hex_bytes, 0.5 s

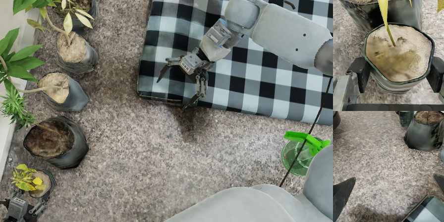R 9 1137 305, -62 53 -57, -68 0 74, 101. L -359 1259 79, 33 50 80, 93 0 -38, 58. Camera 1329, 0 97 23, 100 0 0

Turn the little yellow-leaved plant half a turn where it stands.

8008008008008008000087FE7F27FA98B7F971ED2E
